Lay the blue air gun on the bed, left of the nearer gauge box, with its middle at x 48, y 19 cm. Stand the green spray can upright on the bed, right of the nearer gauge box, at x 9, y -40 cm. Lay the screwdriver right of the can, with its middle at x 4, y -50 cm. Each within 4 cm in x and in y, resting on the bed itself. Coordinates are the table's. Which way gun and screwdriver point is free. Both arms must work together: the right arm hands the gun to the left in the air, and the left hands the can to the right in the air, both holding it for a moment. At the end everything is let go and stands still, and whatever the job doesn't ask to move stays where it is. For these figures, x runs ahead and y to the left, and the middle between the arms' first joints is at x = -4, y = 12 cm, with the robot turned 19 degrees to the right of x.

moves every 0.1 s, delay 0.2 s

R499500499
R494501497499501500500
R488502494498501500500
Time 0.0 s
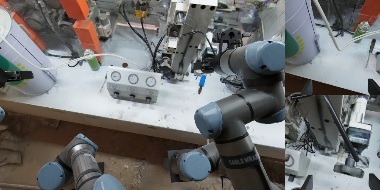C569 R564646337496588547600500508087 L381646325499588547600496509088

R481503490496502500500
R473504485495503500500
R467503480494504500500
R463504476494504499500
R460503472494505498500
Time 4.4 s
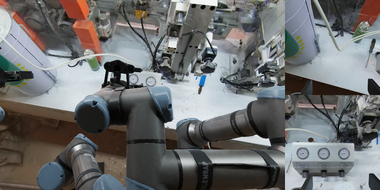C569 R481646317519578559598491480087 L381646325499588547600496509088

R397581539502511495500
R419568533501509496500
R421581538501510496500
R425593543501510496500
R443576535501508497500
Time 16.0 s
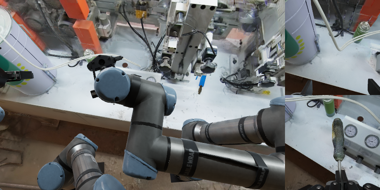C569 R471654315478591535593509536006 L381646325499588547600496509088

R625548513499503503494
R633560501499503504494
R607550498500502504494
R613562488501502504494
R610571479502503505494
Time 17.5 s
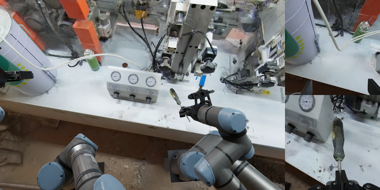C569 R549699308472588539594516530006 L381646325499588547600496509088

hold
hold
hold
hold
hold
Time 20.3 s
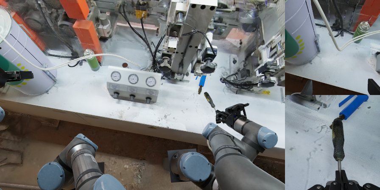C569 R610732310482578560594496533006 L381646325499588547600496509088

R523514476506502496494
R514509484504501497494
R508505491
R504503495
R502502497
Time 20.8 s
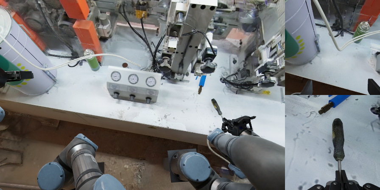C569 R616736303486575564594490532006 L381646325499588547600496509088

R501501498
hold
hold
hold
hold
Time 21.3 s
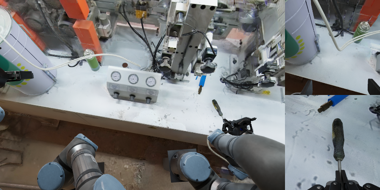C569 R617737302487575565594489532006 L381646325499588547600496509088

hold
L497507504500501499500
L489527514502504496500
L479557528505509493500
L470592539509514489500
L466622544514517485500
L474603534513514488500
L479615529517514487500
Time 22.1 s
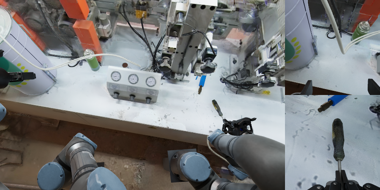C569 R617737302487575565594490532006 L375665334511585552599488499088

L489620522522514487500
L499624515528513487500
L511619508532510488500
L521600502533506491500
L525576498530503494500
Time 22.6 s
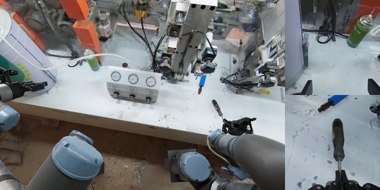C569 R617737302487575565594490532006 L371698341530571564595477482088

L524551496523501496500
L517530497515500498500
L511516498509499499500
L506507499505499499500
L503503499
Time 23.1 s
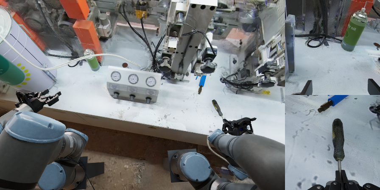C569 R617737302487575565594490532006 L378717340535551579593476473088

hold
hold
hold
hold
hold
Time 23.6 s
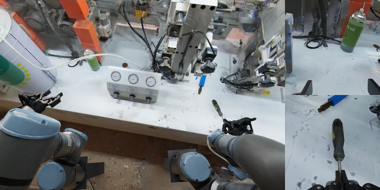C569 R617737302487575565594490532006 L378718340535549580593477473088

hold
L500500501
L500501504499501501500
L500503509499502502500
L501505515499504503500
L502508521498505504500
L505511528498506505500
L508514534499507505500
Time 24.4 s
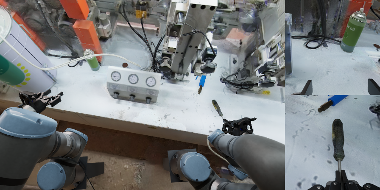C569 R617737302487575565594490532006 L379719342536550579593477472088

L513517539499507506500
L518520544500507506500
L524523547501507506500
L530525548502507506500
L536526548503507505500
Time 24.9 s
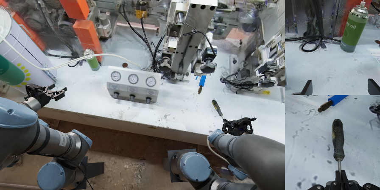C569 R617737302487575565594490532006 L382724353539552576592482465088

L542527546503507505500
L546527542504507504500
L548526537504507503500
L547524531505506502500
L544521525504505502500
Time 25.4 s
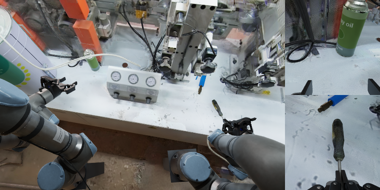C569 R617737302487575565594490532006 L394731366542552575590488458088

L537517519504504501500
L528513513503503501500
L519508508
L511505505
L506503503
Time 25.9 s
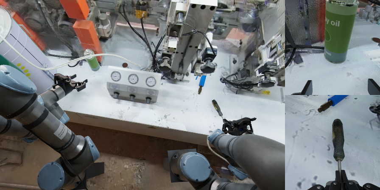C569 R617737302487575565594490532006 L405737372544550575588491454088

L503502502
L501501501
hold
hold
hold
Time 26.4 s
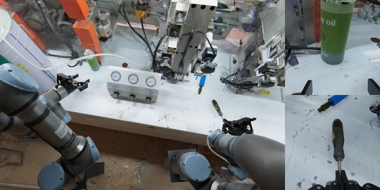C569 R617737302487575565594490532006 L407737373545549575588491453088

R500501501501501499494 L502499506501499501500
R501502501502501497494 L504499511502498501500
R501502502503502496494 L506498516504497502500
R501503502503502494494 L508498520504496502500
R501503502504502494494 L509498521505496502500
R501507505503502495494 L509498522505496502500
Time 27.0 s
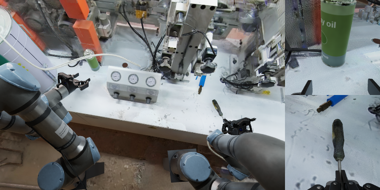C569 R617737303489574566594487530006 L408737376543548576589493455088

R500510508502501497494 L509498523505496502500
R499513512 L509498523505496502500
R498516514 L510497523505496502500
R498517515 L510497523505496502500
R498513512 L507498517504497501500
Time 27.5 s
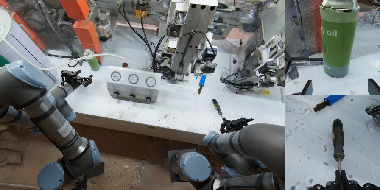C569 R617740305493573568594482529006 L411737383538545581591498458088

R499510509 L507499517503498501500
R499507507 L507499518
R500506505 L508500520
R500505504 L508500521
R500504504 L509500522
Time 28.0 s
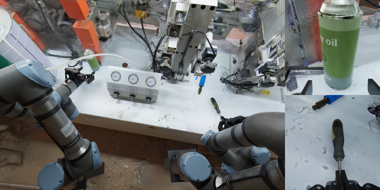C569 R617743308493573568594482529006 L413736388536543583592500460088

R500503503 L509500522
R500503503 L509500522
R500503503 L509500522
R500502502 L508500519
R500502501 L506500516
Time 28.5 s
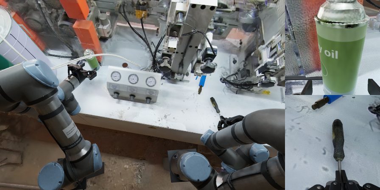C569 R617744309493573568594482529006 L416736395536542583592500460088

L505500512
L504501509
R500501500500500500522 L502501506500500500460
R500500500500500500522 L502501504500500500460
R500500500500500500522 L501501502500500500460
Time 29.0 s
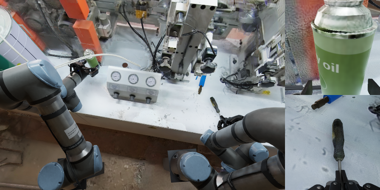C569 R617744309493573568594482529006 L418736399536542583592500460088

R500500500500500500522
R500500500500500500510 L500500500500500500460
L500500500500500500460
L500500500500500500460
L500500500500500500460
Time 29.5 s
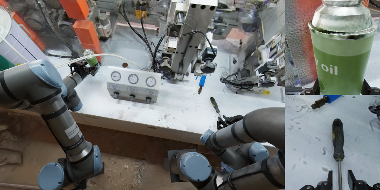C569 R617744309493573568594482529028 L418736399536542583592500460064

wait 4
R500497498 L498497495
R501494495 L496494491
R501493494 L495493489
R501492493500500500522 L493493485
R501492493500500500522 L493493482
R501492493500500500522 L492494480
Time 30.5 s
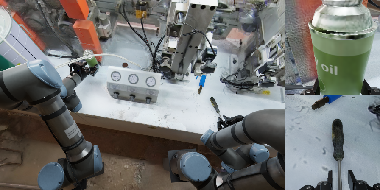C569 R617743308493573568594482529028 L417736397536542583592500460064

R501492493500500500521 L491495478
R500494495500500500506 L493496483
R500494495500500500518 L493496482
R500494495500500500518 L493496482
R500494494500500500518 L492496480
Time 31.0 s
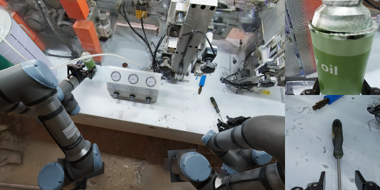C569 R617741307493573568594482529050 L415735392536543583592500460064

R501493493500500500518 L491495478
R501494495 L493496483
R501494495500500500519 L493495482499498502490
R501494495500500499519 L494495482499496505490
R501494495500500499519 L493494480498494508490
